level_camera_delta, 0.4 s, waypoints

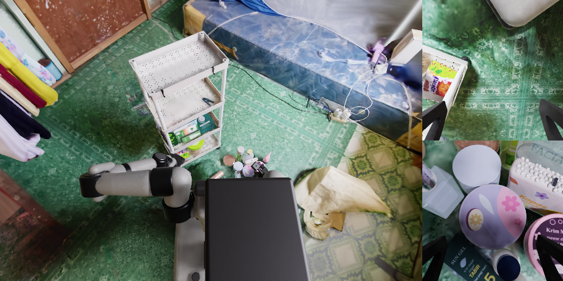R 274 1425 490, -48 74 47, 69 0 72, 89. L -197 1136 406, -3 100 1, -55 -1 -83, 89. Camera 1494, 0 89 46, 100 0 0

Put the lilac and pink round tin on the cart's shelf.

R493512508502499501499 L500500500
